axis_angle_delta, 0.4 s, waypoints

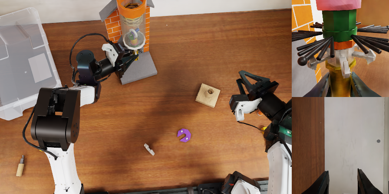R 318 -284 241, 88 41 -24, 26 2 97, 31. L 491 35 137, 45 -89 -6, -89 -45 1, 21. Camera 23 29 893, 37 -3 -93, -8 -100 0

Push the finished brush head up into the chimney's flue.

right rotation: 0.28 0.93 -0.24 0.1; gripper: 3.1
left position: 0.0 -0.1 1.4; rotation: 0.17 -0.96 -0.23 0.8; gripper: 1.0
